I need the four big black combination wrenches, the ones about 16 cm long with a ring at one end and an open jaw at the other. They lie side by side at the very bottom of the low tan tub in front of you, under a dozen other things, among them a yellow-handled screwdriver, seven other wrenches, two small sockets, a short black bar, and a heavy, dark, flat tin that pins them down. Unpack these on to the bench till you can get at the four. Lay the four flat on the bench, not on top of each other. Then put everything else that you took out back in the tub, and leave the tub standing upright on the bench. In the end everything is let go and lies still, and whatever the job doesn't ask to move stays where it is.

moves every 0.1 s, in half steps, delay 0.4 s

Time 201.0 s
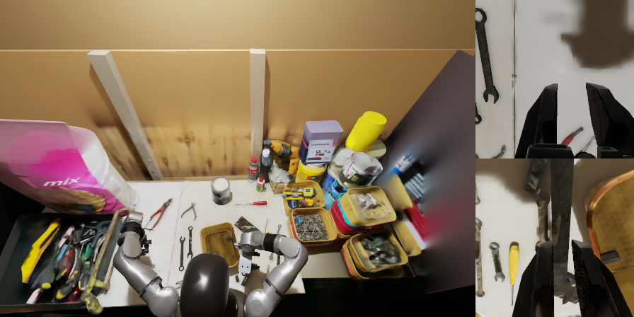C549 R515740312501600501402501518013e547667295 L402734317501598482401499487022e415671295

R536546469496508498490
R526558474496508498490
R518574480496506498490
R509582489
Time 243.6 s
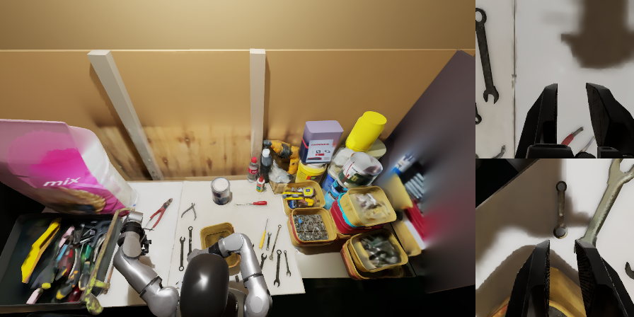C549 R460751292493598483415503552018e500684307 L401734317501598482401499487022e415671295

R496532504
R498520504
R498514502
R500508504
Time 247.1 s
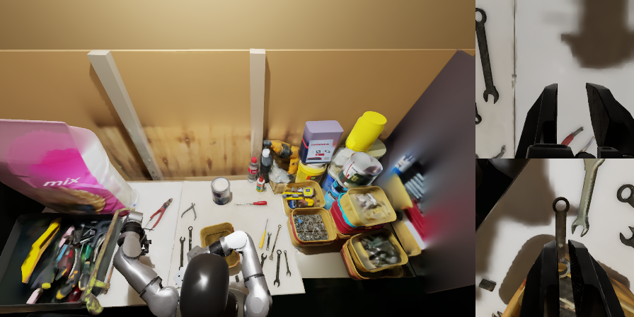C549 R460741296489599488432501573007e504679308 L401734317501598482401499487022e415671295

R537504561500532498493
R535506555500528500493
R533506558500528500493
R537504563500530500493
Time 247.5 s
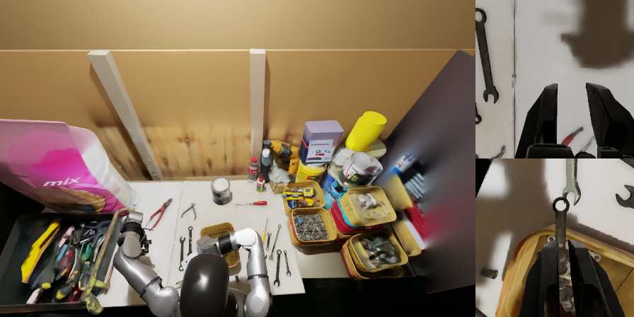C549 R466740304487598488443502582007e511679310 L401734317501598482401499487022e415671295

R528502552502524498493
R521516534502514498493
R516530527502510498493
R512556519502506498493
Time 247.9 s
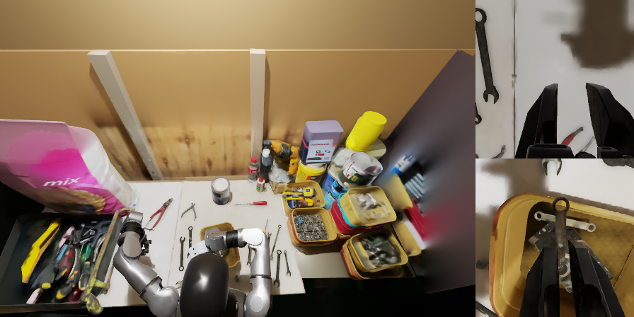C549 R472740314485598490459503591007e517679310 L401734317501598482401499487022e415671295

R507572515
R503558510
R503546510
R503542508
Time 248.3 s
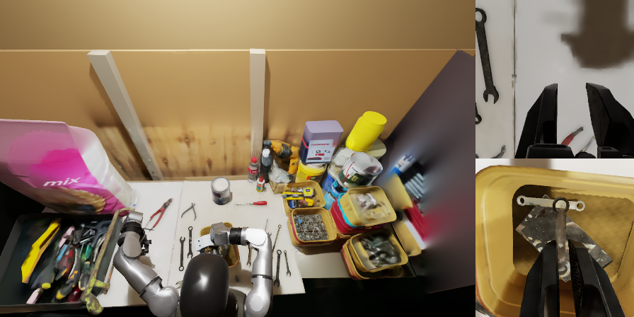C549 R475744319484598490468504595007e519681310 L401734317501598482401499487022e415671295

R502534506
R503520508
R504508506502500500514
R502506504502500500511
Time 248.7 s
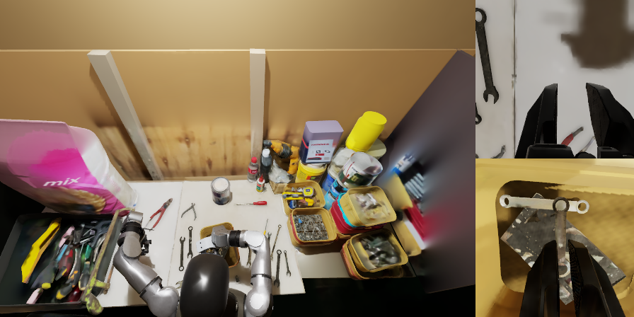C549 R475755320484598490469504595007e518688310 L401734317501598482401499487022e415671295

R502504502502498498508
R502504502
R502504502
R502502504
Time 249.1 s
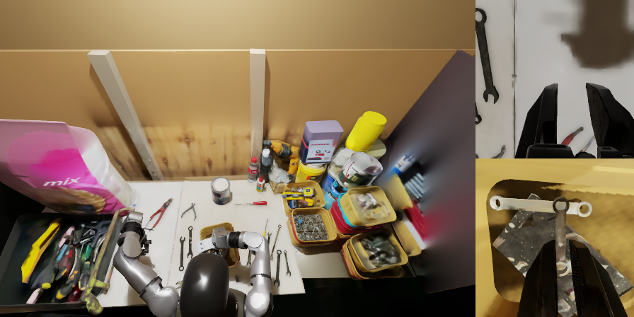C549 R475757321484598491470504595017e518690310 L401734317501598482401499487022e415671295

R502476502
R500450500
R514436497500492500500
R523438488498480500500
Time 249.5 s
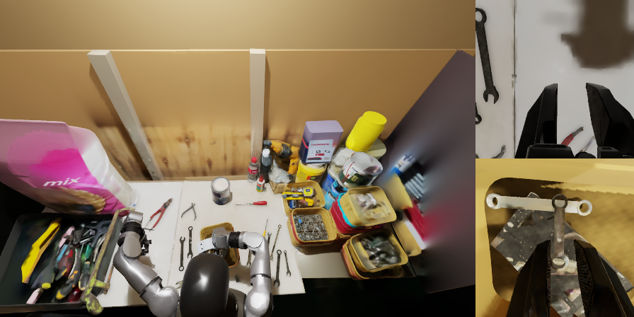C549 R475757321484598492469503595017e518689310 L401734317501598482401499487022e415671295

R519462488498484500500
R505486488498488500500
R499500492
hold
